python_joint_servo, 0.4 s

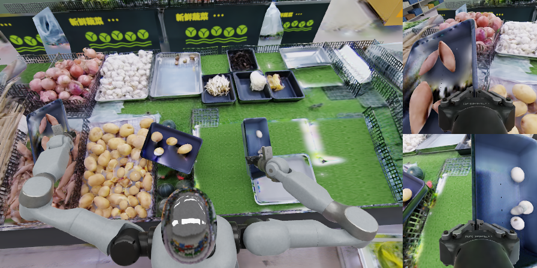R joints 51 1 -106 123 108 -30 22, 457 -303 164, 59 25 -77, 17 -97 -18, 5. L joints 124 25 -50 -63 -121 16 -7, 661 702 215, 70 32 -64, 33 -94 -11, 5. Camera -128 -30 1363, 53 -2 -85, -6 -100 -1
right.servo_j([0.897, 0.022, -1.849, 2.139, 1.884, -0.523, 0.378])
right.gripper.move(0.005)
left.servo_j([2.162, 0.444, -0.876, -1.108, -2.105, 0.272, -0.126])
left.gripper.move(0.005)

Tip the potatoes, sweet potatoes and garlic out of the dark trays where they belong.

right.servo_j([0.909, -0.299, -1.807, 2.076, 1.679, -0.537, -0.031])
right.gripper.move(0.000)
left.servo_j([2.077, 0.303, -0.901, -1.110, -2.089, 0.162, -0.052])
left.gripper.move(0.000)
